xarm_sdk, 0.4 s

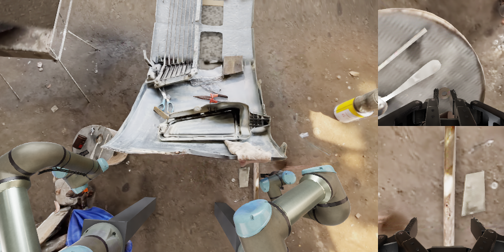R 275 -593 210, -1 0 -100, 0 100 0, 87. L 344 687 369, 35 14 -93, -58 81 -9, 21. Camera 286 -15 1715, 21 1 -98, 7 -100 0
right.set_servo_cartesian([275.2, -593.3, 209.6, 179.8, -0.3, -180.0])
right.set_gripper_position(844)
left.set_servo_cartesian([344.1, 687.3, 368.5, -174.3, 21.4, -142.3])
left.set_gripper_position(202)

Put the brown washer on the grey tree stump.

right.set_servo_cartesian([275.3, -593.1, 209.7, 179.7, -0.3, -180.0])
right.set_gripper_position(850)
left.set_servo_cartesian([344.8, 686.9, 366.8, -174.3, 21.4, -142.8])
left.set_gripper_position(301)
